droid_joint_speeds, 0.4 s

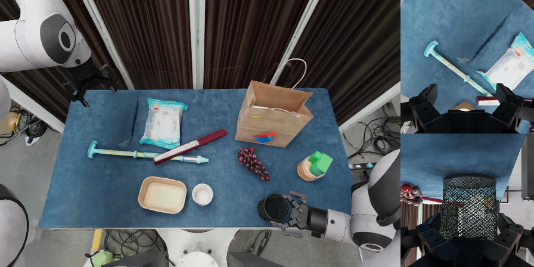R joints -16 29 -30 -153 65 92 -51, 257 -271 60, 28 92 -28, -96 29 -2, 83. L joints 15 15 -9 -103 -1 106 -75, 573 315 258, -19 -7 -98, 60 -80 -5, 85. Camera 175 -19 872, 41 1 -91, 2 -100 -1

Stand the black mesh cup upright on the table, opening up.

[0.00, -0.01, -0.01, 0.00, -0.01, 0.01, 0.02, 0.00, 0.00, 0.00, 0.00, 0.00, 0.00, 0.00, 0.00, 0.00]
